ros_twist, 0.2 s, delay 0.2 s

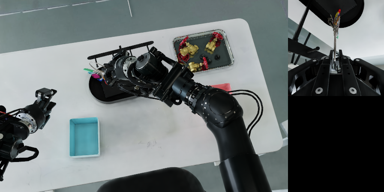R 538 25 193, 43 52 -74, -81 58 -7, 15. L 466 221 190, 64 -36 -68, 59 -33 74, 47. Camera 83 -16 1194, 31 -6 -95, -20 -98 0

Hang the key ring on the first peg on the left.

right_twist: {linear: {x: -0.155, y: -0.067, z: 0.148}, angular: {x: -0.01, y: 0.00, z: -0.01}}
right_gripper: {position: 0.030}
left_twist: {linear: {x: 0.000, y: 0.000, z: 0.000}, angular: {x: 0.00, y: 0.00, z: 0.00}}
left_gripper: {position: 0.048}
